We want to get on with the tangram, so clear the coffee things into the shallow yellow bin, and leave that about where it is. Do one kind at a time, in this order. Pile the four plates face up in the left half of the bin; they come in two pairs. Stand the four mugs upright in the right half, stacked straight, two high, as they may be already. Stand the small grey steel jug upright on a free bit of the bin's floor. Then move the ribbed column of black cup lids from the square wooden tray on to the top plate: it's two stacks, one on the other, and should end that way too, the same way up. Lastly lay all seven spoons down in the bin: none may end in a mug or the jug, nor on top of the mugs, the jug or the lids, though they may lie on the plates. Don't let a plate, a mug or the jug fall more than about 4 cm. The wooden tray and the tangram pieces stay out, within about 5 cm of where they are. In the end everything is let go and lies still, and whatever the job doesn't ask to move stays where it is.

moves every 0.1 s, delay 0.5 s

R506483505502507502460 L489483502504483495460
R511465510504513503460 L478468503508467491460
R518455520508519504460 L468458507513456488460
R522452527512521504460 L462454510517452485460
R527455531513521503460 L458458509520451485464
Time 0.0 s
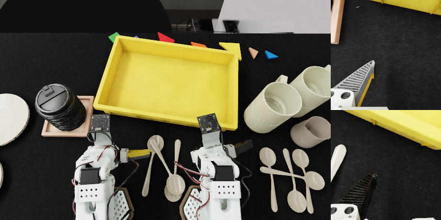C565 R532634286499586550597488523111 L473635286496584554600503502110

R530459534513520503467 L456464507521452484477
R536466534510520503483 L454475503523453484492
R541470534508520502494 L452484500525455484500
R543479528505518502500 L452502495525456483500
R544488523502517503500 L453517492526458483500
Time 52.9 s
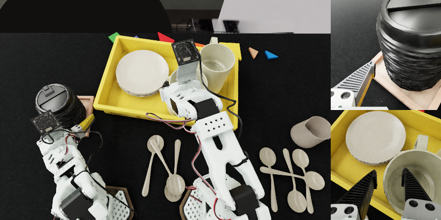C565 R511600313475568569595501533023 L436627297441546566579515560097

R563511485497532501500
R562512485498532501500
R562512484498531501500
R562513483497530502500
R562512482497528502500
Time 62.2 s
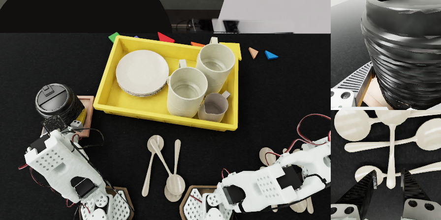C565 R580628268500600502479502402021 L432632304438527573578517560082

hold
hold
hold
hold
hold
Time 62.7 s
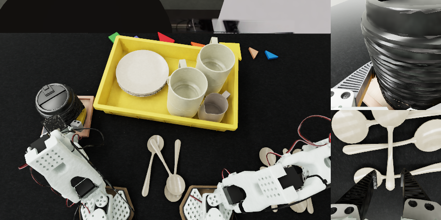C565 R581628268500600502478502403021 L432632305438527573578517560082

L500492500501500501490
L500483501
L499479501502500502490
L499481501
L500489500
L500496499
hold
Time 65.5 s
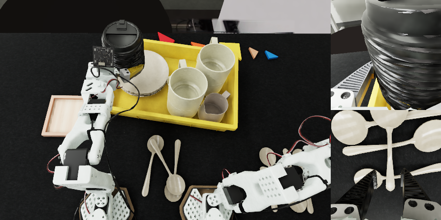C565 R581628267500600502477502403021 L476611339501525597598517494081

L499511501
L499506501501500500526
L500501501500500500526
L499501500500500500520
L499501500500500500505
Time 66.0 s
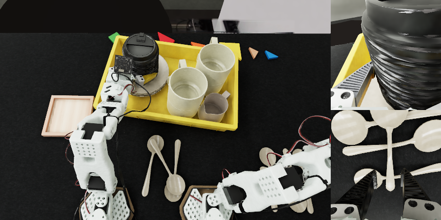C565 R581628267500600502477502403021 L481624342507527596598517488081

hold
hold
hold
R498510498500499501500 L494493496499498500500
R496520497499499502500 L489487493497497500500
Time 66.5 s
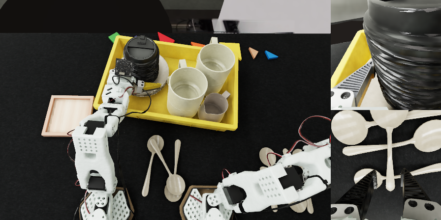C565 R581628267500600502477502403021 L481625343507525597598517489106

R495523497499499503500 L491478488497497500500
R497522498 L493475483496498500500
R498518499 L485481471488495500500
R498514499 L474492460480491500500
R498508499500499501479 L469497451478487498500
R497503499500499501479 L469499444478485497500
R499501499500499501488 L471496441482483497460
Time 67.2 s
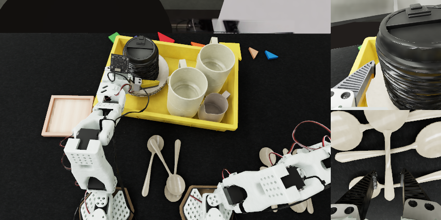C565 R581635267500600502476502403021 L479615339505526596598517490106

R499501499500499501494 L474492441486481497460
R499501500500499500494 L478491452491482497460
R499501500500499500494 L483491462494484498460
L491495480497491499466
L497498495500497500480
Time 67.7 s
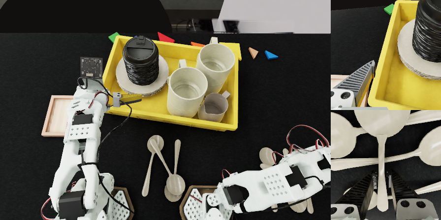C565 R580639267499600502476501403007 L464612313486560579599514506096

L500500499500499500493
hold
L500502498
L500501499
L500501499
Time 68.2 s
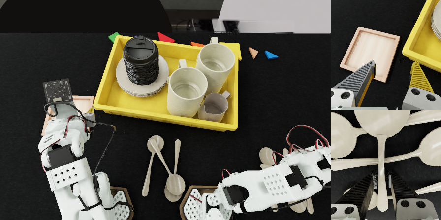C565 R580639267500600502476501403007 L457608297473569567596513526032

hold
R498486501
R499472503500498499494
R495464513504488488494
R491460522509479477494
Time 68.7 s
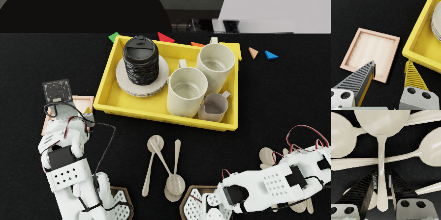C565 R580639267500600502476502403007 L457608297472568568596513526031

R479461531510470475494
R475461536512464475494
R470463538511460477494
R465465537511458480494
R461466535510456482494
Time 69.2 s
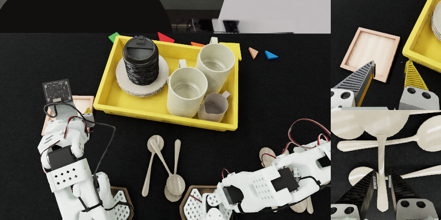C565 R576627270510599506492507401007 L457608297472568568596513526031

R458467533510456484494
R454469531508456487494
R452470528507455488494
R448474524506454489494
R446477521504455489494
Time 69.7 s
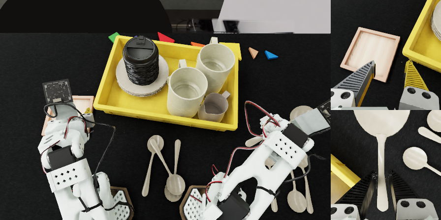C565 R561610288529587539564513424007 L457608297472568568596513526031

R443482516501455490494
R441486512500455489494
R441493509498456488494
R440498506497457488494
R442509506495460487494
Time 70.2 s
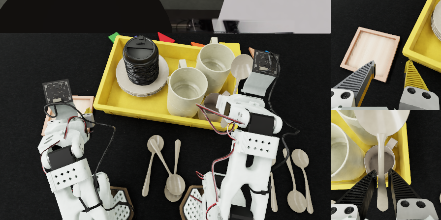C565 R536597302503579562600498497007 L457608297472568568596513526031

R444517506494462486494
R454529509492469485494
R462537514492475486494
R478545521493485489494
R489548525494492492494
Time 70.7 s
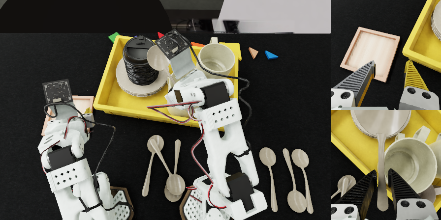C565 R506596308477585547570481569007 L457608297472568568596513526031

R498542520495497494494
R503537513496500496494
R503528507
R501521503499501499494
R501511500499501499514
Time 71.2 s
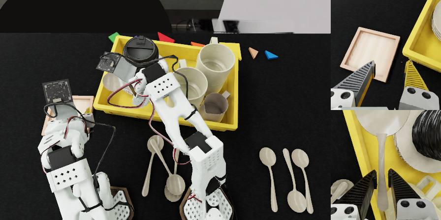C565 R490618316484596523531483593007 L457608297472568568596513526031

R500500502501501501508
R500497502501501501505
R499496502
R499496502
R499496502
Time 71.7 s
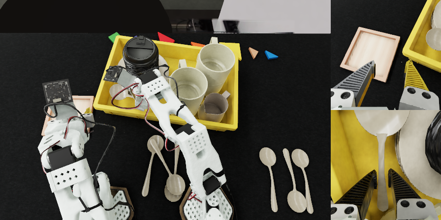C565 R491633319488598518530486594008 L457608297472568568596513526031

R500497502
R499498502
hold
hold
hold
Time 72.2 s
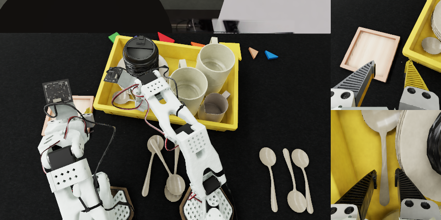C565 R491633319489598518530486594015 L457608297472568568596513526031

hold
R498484497501498501508 L513504499495499489492
R496468495503497502508 L526509498491497479492
R500450499511498506506 L533512497489498478494
R505442500516499509500 L535515494488497479500
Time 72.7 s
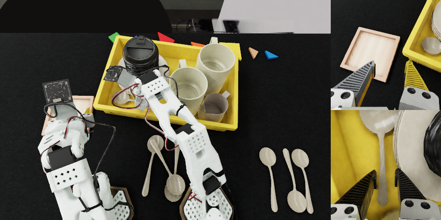C565 R491632319488597519530485594015 L457608297472568568596513526031

R517442499520501510500 L535514491487498482500
R529446500521504508500 L535514489486499485500
R544456499519509505500 L534512488485499488500
R552466498517513503500 L533509488485499491500
R559481494511517499500 L532508486485499494500
R562490490507519497500 L531508485485500497500
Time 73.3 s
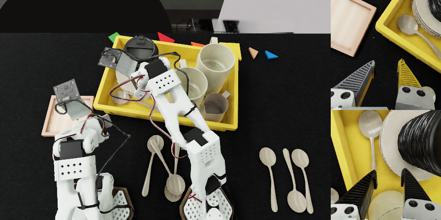C565 R493607319477589539532469590022 L473615294497586551592482535023

R562501483502521496500 L530507483485501500500
R560507477498522495500 L530505482486500503500
R557514472493523496500 L531504481487500506500
R554518468491524497500 L531505481488501509500
R549523463488525500500 L522511487493502507500
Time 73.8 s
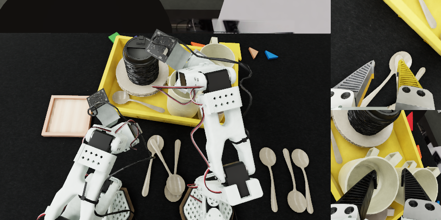C565 R521591317488575566553449568022 L490621286511596525587479545023

R545526460485526502500 L513517492496502505500
R539530457483525505500 L507511496
R535532455482525508500 L502504498
R529533454482525512500
R524534455483525516500
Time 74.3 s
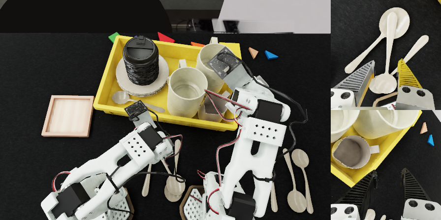C565 R550598302520580556574450545022 L504624277500600502587499549023

R522536457484524519500
R521537458487522521500 L502501500
R515535469491516517500
R510531481495511512500
R504518492498504507500
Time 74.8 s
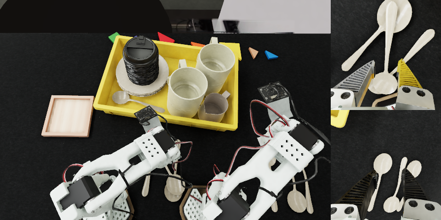C565 R568613279524595519595473517022 L505627276498600500587502549023

R500506498499500503500
hold
hold
hold
R499511500 L500509500500501499500
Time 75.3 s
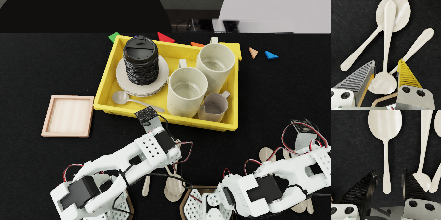C565 R574628265499600501600501493022 L506627276498600500588501548023

R498521500499500502500 L500519500501502499500
R495524499499500504500 L499521498
R496521499 L499518498499502501500
R496517499 L499514499
R496515499 L499512500
R496509499499500502478 L499507500500501500478
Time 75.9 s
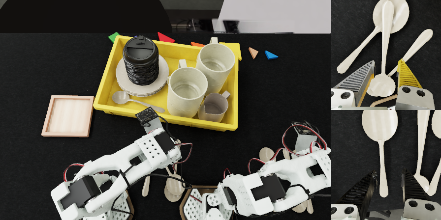C565 R575632266501600502600499494022 L506631276500600502588499548023

R496504499499500502478 L499501500500501500478
R497502499500500501488 L500500500500500500489
R498502499500500501495 L500500500500500500495
R498501499500500501495 L500499500500500500495
R497502499500500501495 L500499501500500500495
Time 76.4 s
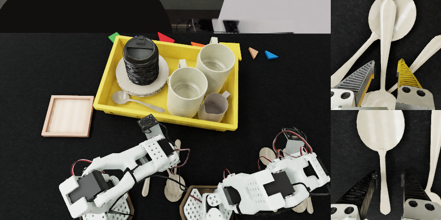C565 R575639266499600501600501494013 L506638276499600501588500547012

R498501500
R498501499
R498501499
hold
hold
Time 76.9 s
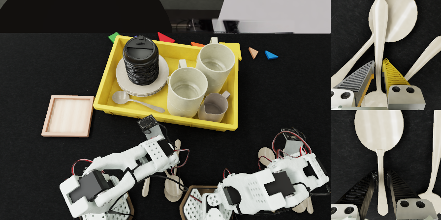C565 R575639266500600502600500494006 L506638276499600501588500547006

L502485501501501499495
L503470501501500498495
L502470507503494495495
L497478512504489494495
L481478517506478492495
L468476522508469490495
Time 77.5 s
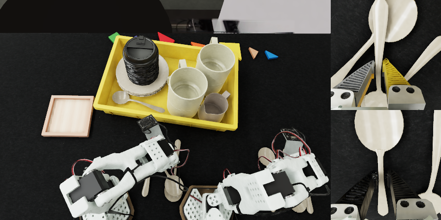C565 R575639266500600502600500494006 L505637275497600500588502547006

L463473526509464491495
L463470530509462493495
L468478537505465497495
L472487542499469499495
L480501544493477501495
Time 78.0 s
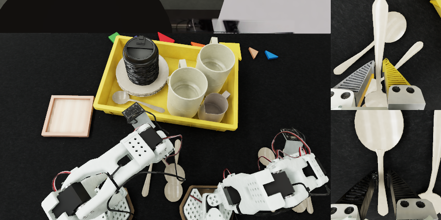C565 R575639266500600502600500494006 L499623283509599511572486567006

L487509546492484501495
L495517541491491501495
L500521537492495501495
L505524526494499501495
L507525517498501500495
